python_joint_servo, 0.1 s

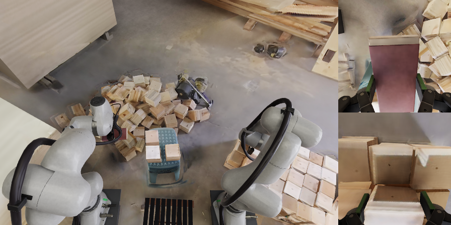R joints -32 36 1 -139 0 175 -92, 393 -622 -98, 1 0 -100, 89 -45 1, 91. L joints 20 -26 -36 -159 -22 135 -92, 356 298 163, 0 0 -100, 99 11 0, 71. Camera -180 -15 1244, 54 -1 -84, 0 -100 2
right.servo_j([-0.563, 0.621, 0.013, -2.430, -0.008, 3.062, -1.608])
right.gripper.move(0.091)
left.servo_j([0.341, -0.459, -0.628, -2.773, -0.377, 2.355, -1.608])
left.gripper.move(0.071)

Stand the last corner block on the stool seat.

right.servo_j([-0.552, 0.624, -0.004, -2.417, 0.034, 3.045, -1.541])
left.gripper.move(0.031)
